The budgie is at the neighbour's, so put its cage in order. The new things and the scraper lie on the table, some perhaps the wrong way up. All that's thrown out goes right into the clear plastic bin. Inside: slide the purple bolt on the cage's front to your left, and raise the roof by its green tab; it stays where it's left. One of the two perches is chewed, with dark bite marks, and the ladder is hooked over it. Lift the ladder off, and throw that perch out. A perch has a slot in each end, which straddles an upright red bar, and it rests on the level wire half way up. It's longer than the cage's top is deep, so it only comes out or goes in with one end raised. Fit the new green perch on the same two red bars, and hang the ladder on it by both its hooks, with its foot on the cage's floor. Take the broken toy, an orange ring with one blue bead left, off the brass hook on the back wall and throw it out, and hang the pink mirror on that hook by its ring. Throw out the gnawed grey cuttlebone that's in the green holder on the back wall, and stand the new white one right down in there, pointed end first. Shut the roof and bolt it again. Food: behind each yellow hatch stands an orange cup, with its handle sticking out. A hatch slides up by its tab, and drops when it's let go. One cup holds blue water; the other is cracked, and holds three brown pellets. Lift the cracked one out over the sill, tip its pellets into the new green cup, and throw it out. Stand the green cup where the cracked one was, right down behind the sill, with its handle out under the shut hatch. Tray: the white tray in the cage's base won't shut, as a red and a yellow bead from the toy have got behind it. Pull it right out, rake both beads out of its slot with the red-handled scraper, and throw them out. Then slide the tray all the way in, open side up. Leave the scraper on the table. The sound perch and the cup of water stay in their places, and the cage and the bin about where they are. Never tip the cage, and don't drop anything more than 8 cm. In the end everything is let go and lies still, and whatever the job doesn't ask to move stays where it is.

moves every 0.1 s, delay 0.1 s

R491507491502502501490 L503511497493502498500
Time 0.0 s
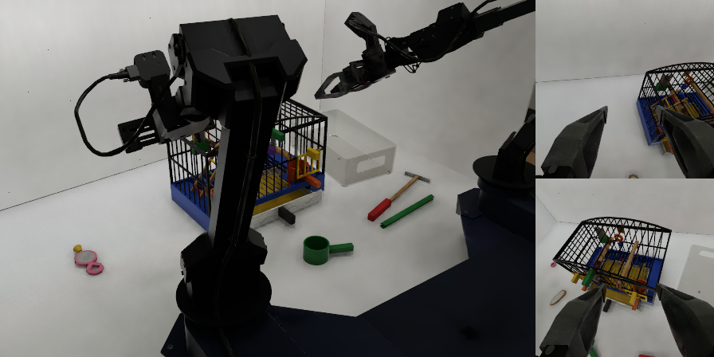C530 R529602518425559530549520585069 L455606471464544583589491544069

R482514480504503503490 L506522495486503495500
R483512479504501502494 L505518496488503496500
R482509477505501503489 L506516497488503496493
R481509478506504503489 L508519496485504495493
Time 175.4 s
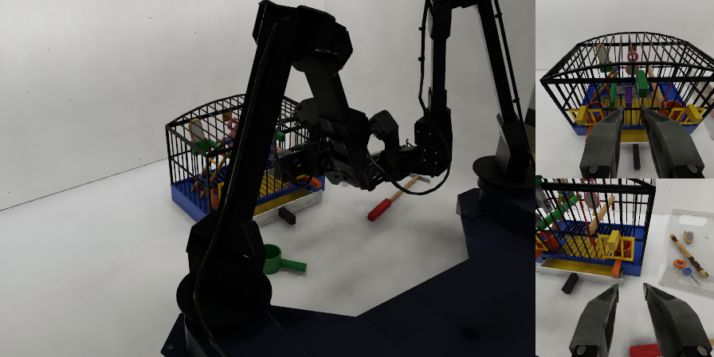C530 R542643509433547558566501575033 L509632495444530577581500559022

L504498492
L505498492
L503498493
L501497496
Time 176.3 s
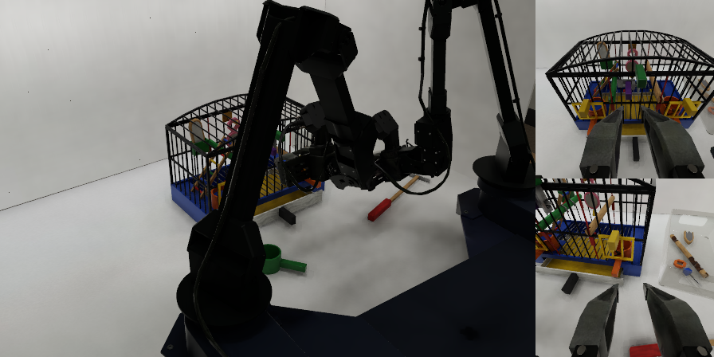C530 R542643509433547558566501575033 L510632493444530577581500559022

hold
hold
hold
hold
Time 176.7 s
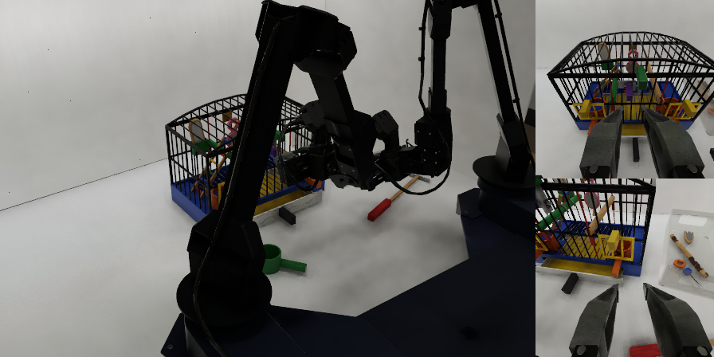C530 R542643509433547558566501575033 L510631493444530577581499559022

L503502494498499499500
L506502488497497498500
L507502493497496496500
L505502500496496495500
L504503505495495493500
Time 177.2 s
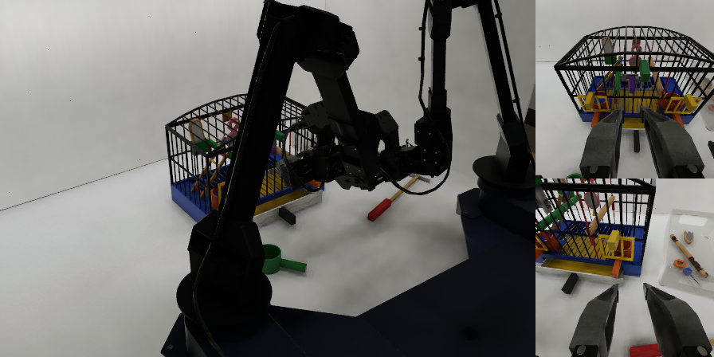C530 R542643509433547558566501575033 L512632489442535573578499563022

L504503508494495492500
L503509509490493490500
L503514510487491489500
L506513513486490487500
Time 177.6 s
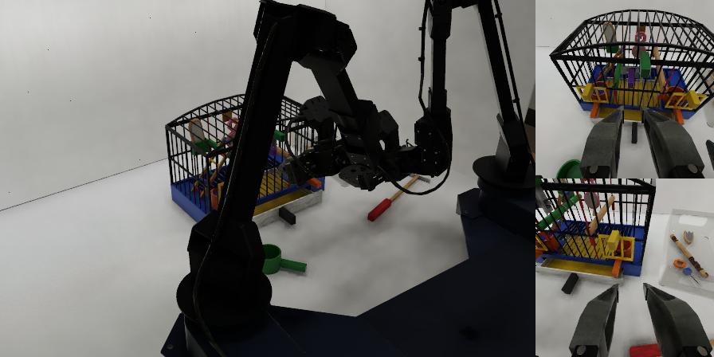C530 R542643509433547558566501575033 L513635491441549564573499568022

L506512514485489486500
L508510515486489486505
L510510514486489486505
L513507513486489484505
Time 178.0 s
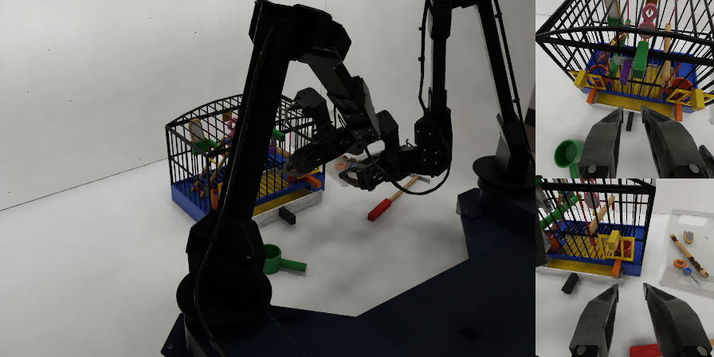C530 R542643509433547558566501575033 L515637494442566548565501576025

L515503514486490484500
L517498515487493483500
L520495517487495483500
R489504495499505499500 L522490520487501483500
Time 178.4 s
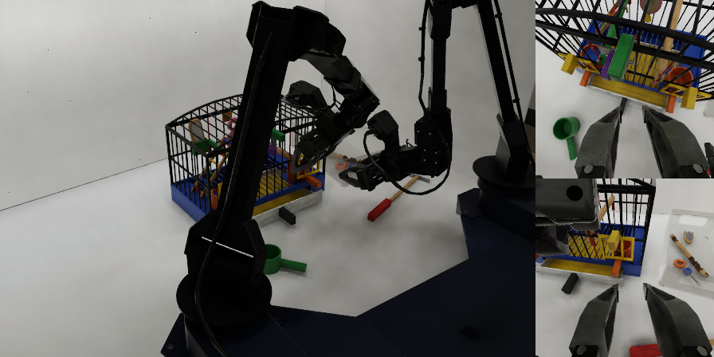C530 R542643509433547558566501575033 L521636498454585527558505581028

R477508491497509499500 L523487522487505484500
R470518484498510500500 L520486524489509486500
R473525483500510502500 L516487523492510487500
R482525487501508501500 L511489520495508490500
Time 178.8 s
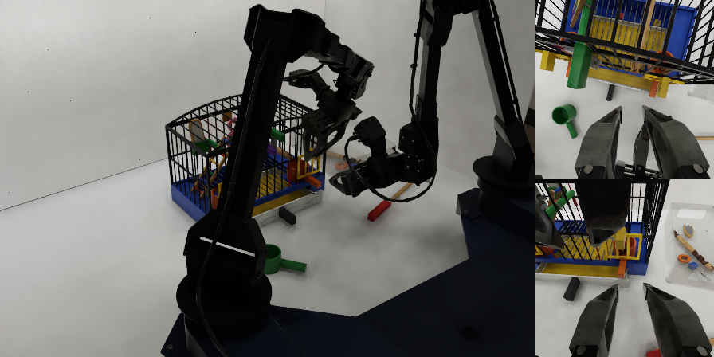C530 R536648506441548565575501566033 L528632503471594516567508574028

R486515496501506502500 L508492523495509489500
R489508503500504502500 L507493525495510489500
R491504505 L504495522496507491500
R493502503 L502496519498505492500
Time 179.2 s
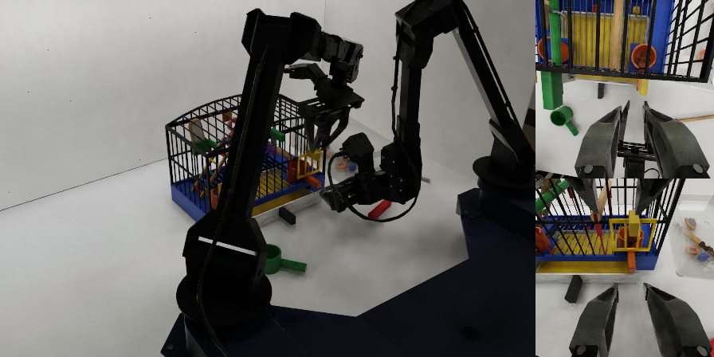C530 R533652505444547568578501563033 L531630507482598512575506566028

R496501502 L503496517499506493500
R496500501 L502499516501505494500
R497500501 L501502515502503495500
R497500500 L501501513502502497500
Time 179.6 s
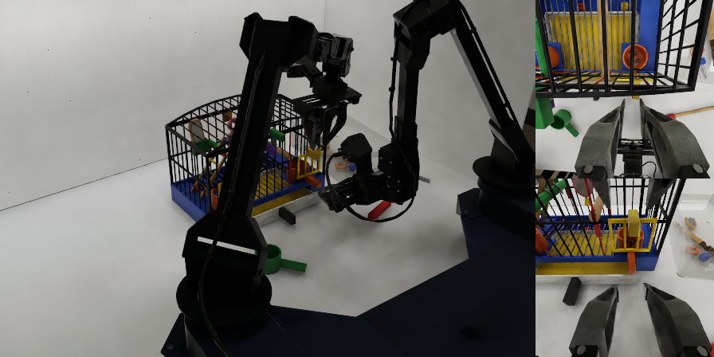C530 R532653506444547569578501563033 L531630510489599509580503561028

R497500500 L499501511502501498500
R497500500 L497502508
L497501507
R499500501 L498501506
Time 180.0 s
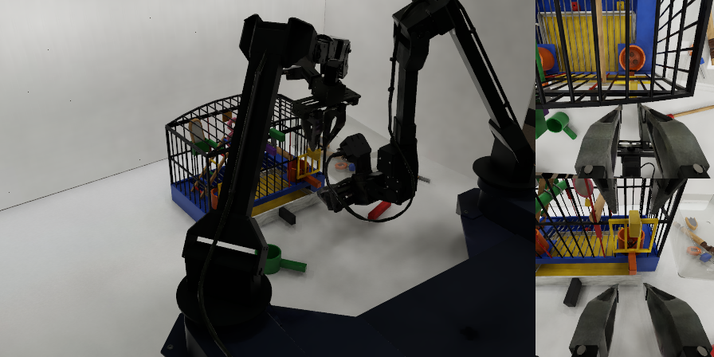C530 R532653506444547569578502562033 L531631511491599509580501560028

L498501505
R500500502 L498500505
R501500503501500499500 L498499505
R501500503 L498499505
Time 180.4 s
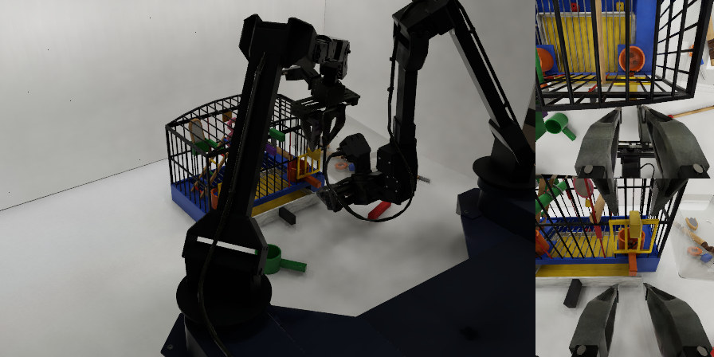C530 R531653506444546569578502562033 L531631511491599509580501560028

R500501504 L498499504
R500500502 L499499504
L500499503
hold
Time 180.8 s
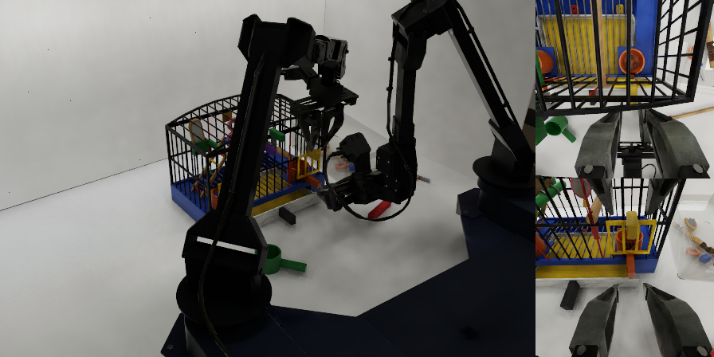C530 R532653507444546569578502562033 L530631512492599510580501560028

L501498502
L501499501
L501499501
hold
hold
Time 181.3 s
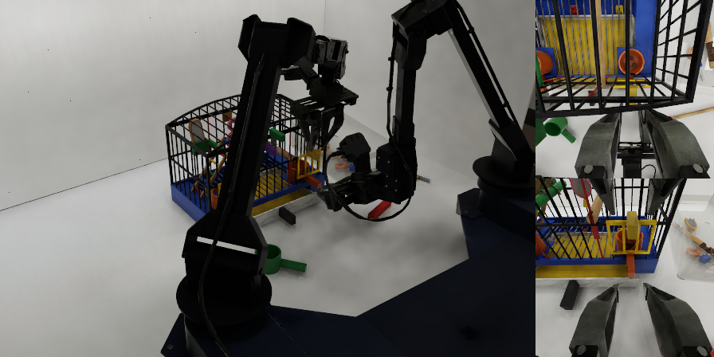C530 R532653507444546569578501562033 L531631512492599510580500560028

R492494510 L499514502
R484487519500501501500 L498529504
R486490518 L498525502
R492497511499501501500 L496515498
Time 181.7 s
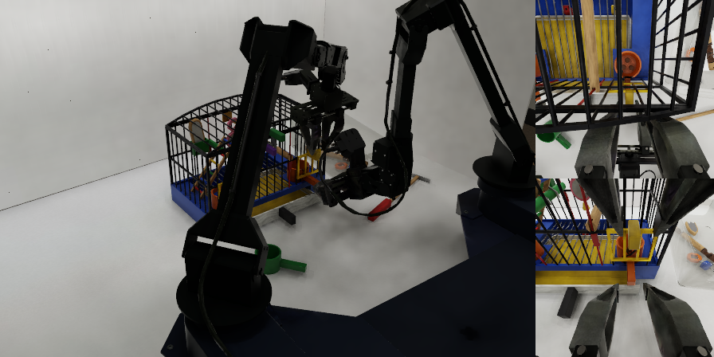C530 R529651512446547570579500561033 L531637514493599512581499559028

R494501504 L496507497
R494500503 L496505496
R495500504 L496505496
R496501504 L496504496
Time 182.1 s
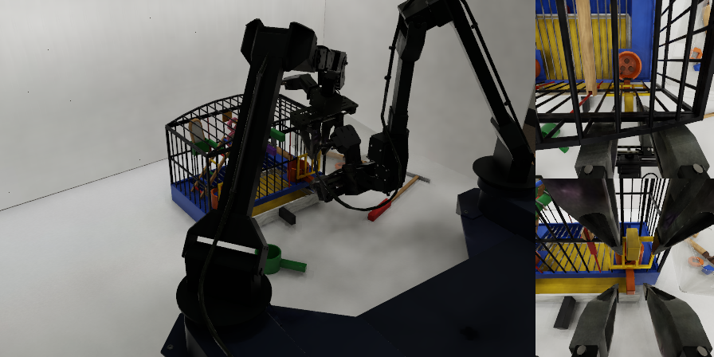C530 R528651513445547569579501562033 L531637514493599512581499559028

R496503505 L496503497
R495503505 L498502498
R495504506 L499501499
R494504507
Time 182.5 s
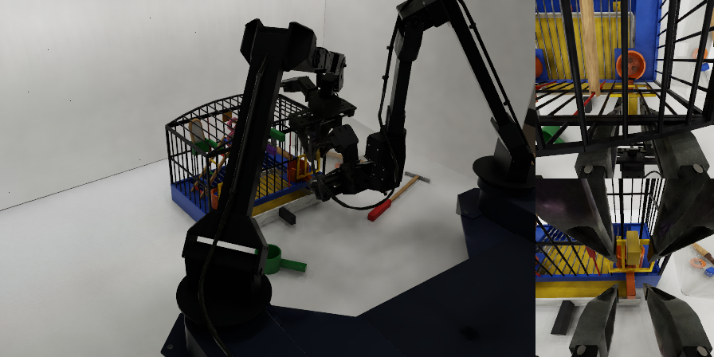C530 R527652514445547569579501562033 L530638513492599511580500559028

R495503505
R497502503
R498502501
R498502501
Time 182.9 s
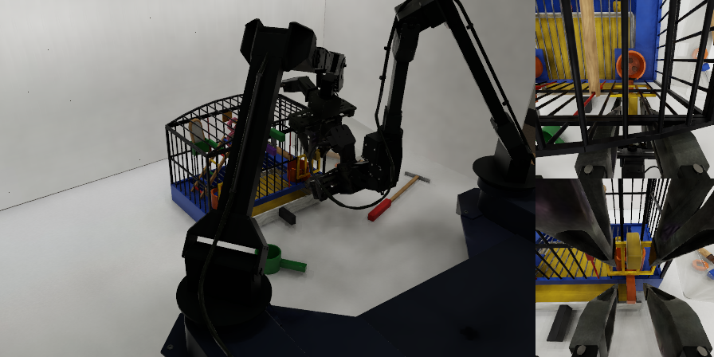C530 R526652515445547569579501562033 L530638513492599511580500559028

R498501500500500500467 L500499500500500500473
R499501500500500500467 L500499500500500500473
R499501500500500500480 L500500500500500500485
R500501500500500500489 L500500500500500500490
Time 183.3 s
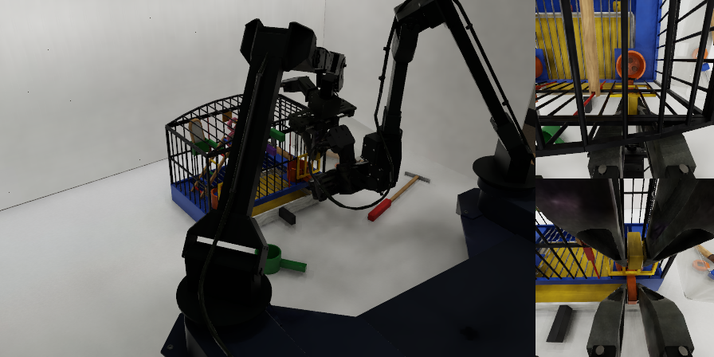C530 R525653515445547569579501562011 L530638513492599511580500559012

R500501500500500500489 L500500500500500500490
R500500500500500500489 L499500500500500500490
L501492502501500500490
L502484504502500499490
L502481505503500499490
L502480505503500499490
R501496500 L502478505503500499490
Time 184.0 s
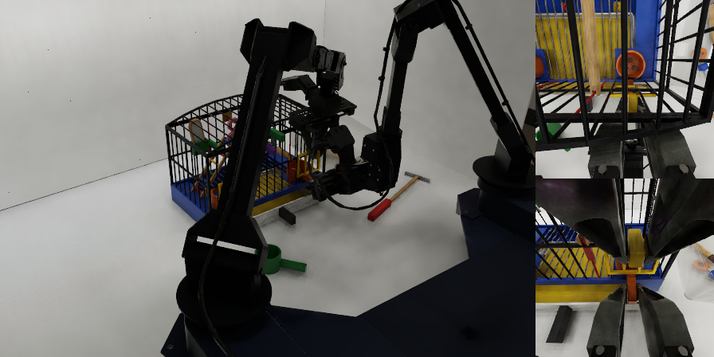C530 R525653516445547569579501562011 L530637513492599511580500560012

R502491499 L502475505503500499490
R501488500 L502475504
R500487500 L501477504
R500489499 L501481501501500500490
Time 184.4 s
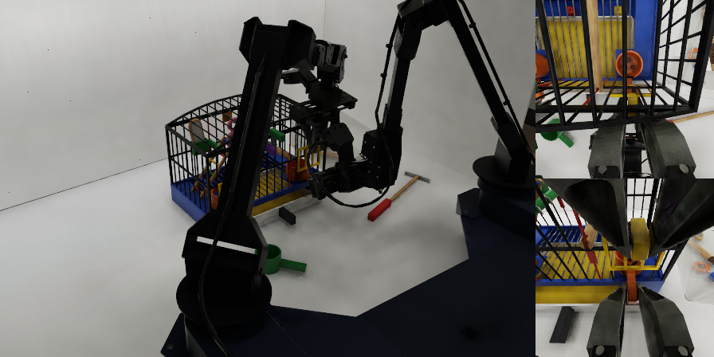C530 R525651515445547569578501562011 L530633513492599511580500560012

R502492499 L500483499500500500490
R502494499 L500487500
R501494499 L500489500
R501495499 L500491500
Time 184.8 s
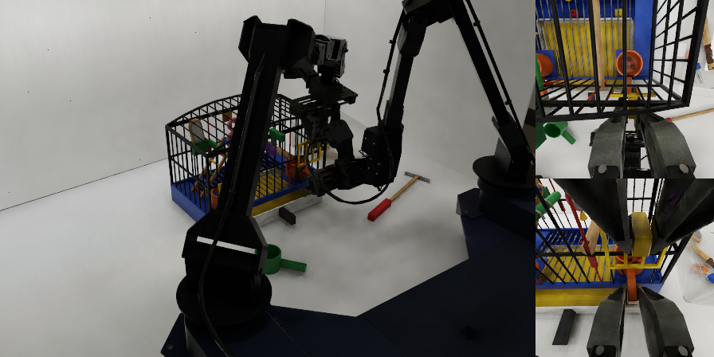C530 R525650516445547569579501562011 L530631513491599510580501560012

R502495499 L499491500
R501495499 L501491499
R501496499 L501491500
R500498499 L500493500
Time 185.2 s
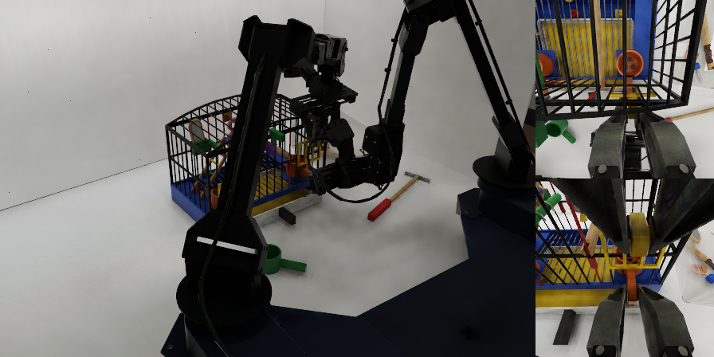C530 R525649516445547569579501562011 L530630513491599510580501560012

L500496500
L501497500
hold
hold
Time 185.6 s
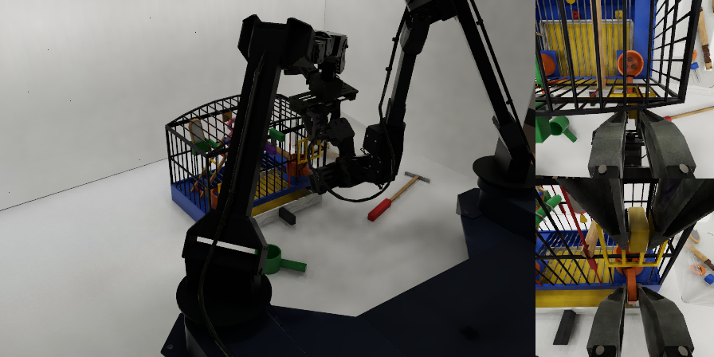C530 R525649516445547569579501562011 L530629513491599511580501559012

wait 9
R502500498
R503500496
R505500494
R505500494
R503499496
R501500498
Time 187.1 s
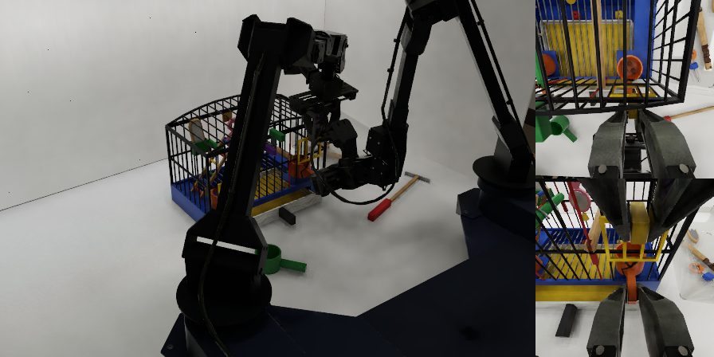C530 R526649514445547569578500562011 L530629513491599511580501559012

R510500488
R519500476
R522500468
R520499469499500500490
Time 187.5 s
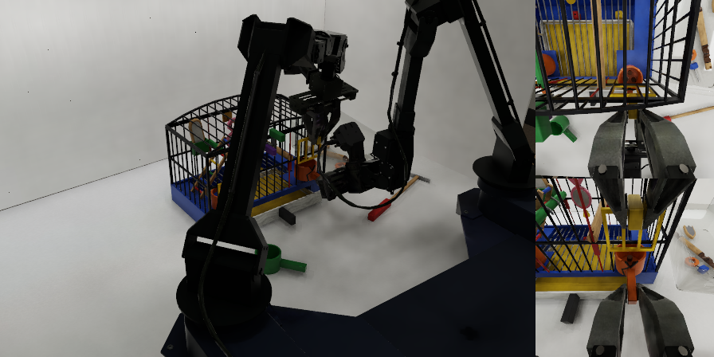C530 R530649509445547569578500562011 L530629513491599511580501559012

R519498474498501501490
R513498481496501501490
R509497487496501501490
R505498491496502501490
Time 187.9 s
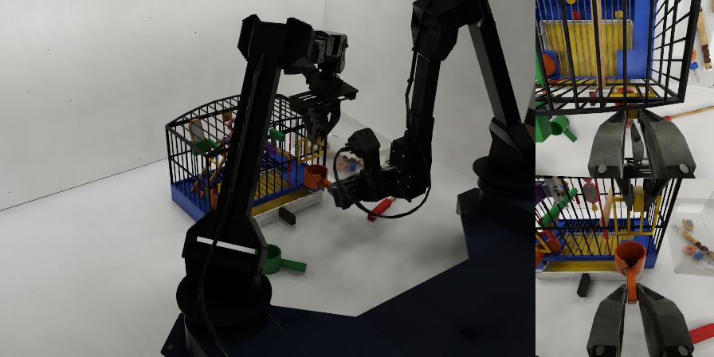C530 R535647499444547568578503563011 L530629513491599511580501559012

R504498492496502502490
R503498489495501502490
R502498488494501502490
R497497482491501503490
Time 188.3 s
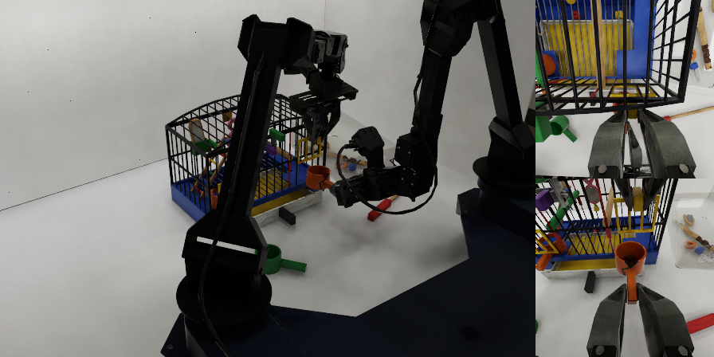C530 R535646496443549566578508562011 L530629513491599511580501559012

R491496476489501505490
R486495468486500506490
R481494463484500507490
R483495469486500505490
